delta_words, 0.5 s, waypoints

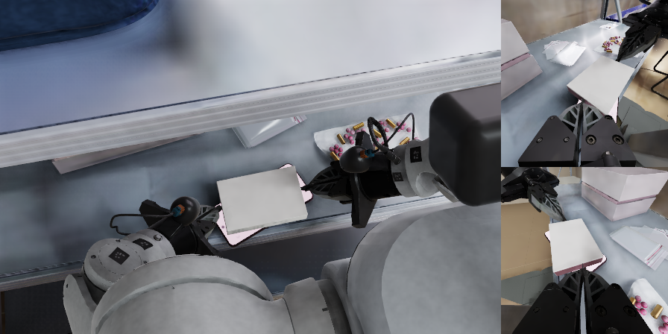R 91 919 359, -76 64 9, 12 0 99, 0. L -54 920 323, 46 64 61, 80 0 -60, 0. Camera 947, 0 92 39, 100 0 0

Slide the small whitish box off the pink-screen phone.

R left 15 up 6 away 1 tipaway 0 L left 3 up 7 away 1 tipaway 0
